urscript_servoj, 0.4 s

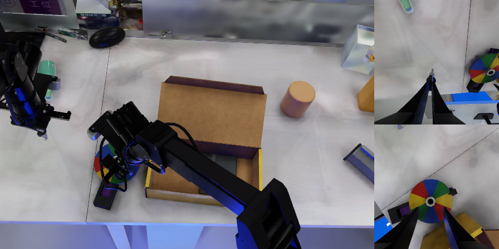R joints 48 130 111 -42 -3 -9, 360 121 71, 25 40 -88, 85 -53 0, 47. L joints 2 115 104 -75 0 7, 396 315 108, 1 0 -100, -9 -100 0, 7. Camera -4 -1 857, 51 -3 -86, 6 -100 7
servoj([0.8386, 2.2727, 1.9437, -0.7310, -0.0597, -0.1539]) # right
rq_move(119) # right
servoj([0.0289, 2.0046, 1.8116, -1.3161, 0.0034, 0.1199]) # left
rq_move(236) # left

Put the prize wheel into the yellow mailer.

servoj([0.8424, 2.2937, 1.9501, -0.7154, -0.0534, -0.1495]) # right
rq_move(122) # right
rq_move(255) # left
